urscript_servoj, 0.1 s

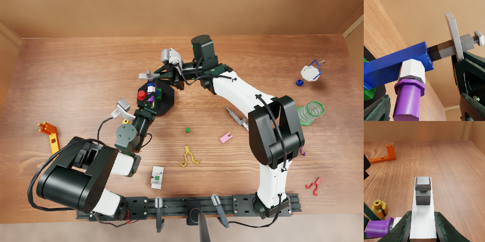R joints 26 124 90 1 -60 -29, 429 106 185, 3 96 -28, 100 -3 0, 20. L joints -19 101 13 83 -1 -70, 364 133 141, 95 -29 -7, -4 -35 94, 64. Camera 61 25 785, 32 0 -95, -2 -100 -1
servoj([0.4471, 2.1641, 1.5752, 0.0101, -1.0403, -0.5046]) # right
rq_move(202) # right
servoj([-0.3372, 1.7586, 0.2342, 1.4506, -0.0175, -1.2213]) # left
rq_move(83) # left

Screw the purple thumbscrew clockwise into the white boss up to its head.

rq_move(236) # right
servoj([-0.3339, 1.7739, 0.2199, 1.4427, -0.0146, -1.2157]) # left
rq_move(82) # left
